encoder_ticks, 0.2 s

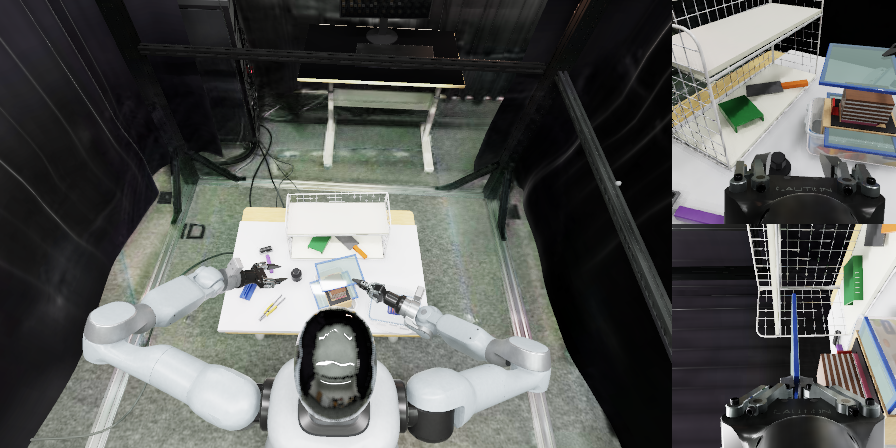R joints -17 30 -59 91 138 -14 -41, 468 -70 163, 49 87 -2, -1 -1 -100, 6. L joints -35 -23 101 -93 -71 -9 25, 506 198 136, 41 -71 -57, -87 -50 0, 56. Camera -140 5 1406, 57 0 -82, 1 -100 1
1857,2393,1382,3084,3616,1887,1586,6,1647,1786,3203,986,1244,1950,2338,56

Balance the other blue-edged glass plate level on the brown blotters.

1854,2402,1377,3071,3602,1875,1570,0,1647,1786,3203,986,1244,1950,2338,55
